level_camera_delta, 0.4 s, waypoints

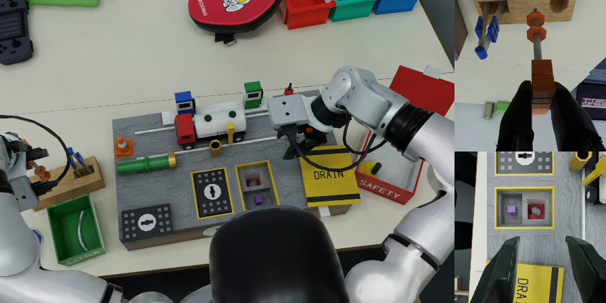R 101 663 365, -49 87 -9, -18 0 98, 39. L -350 660 344, -13 89 44, -95 2 -32, 13. Camera 849, 0 88 47, 100 0 0

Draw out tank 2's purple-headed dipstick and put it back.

R500500500500500500501 L474516502500497502487
